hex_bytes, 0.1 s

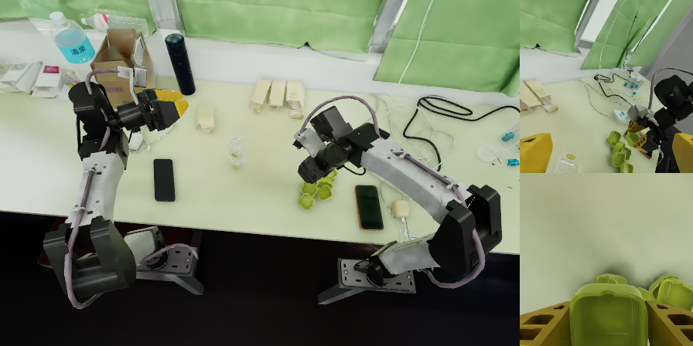R 160 715 405, -24 93 26, 74 0 67, 44. L -175 518 471, 90 0 43, 37 -52 -77, 79. Camera 852, 2 88 48, 100 -2 0

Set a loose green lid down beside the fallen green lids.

8137A48587F680A80CA508008008008008008002A8
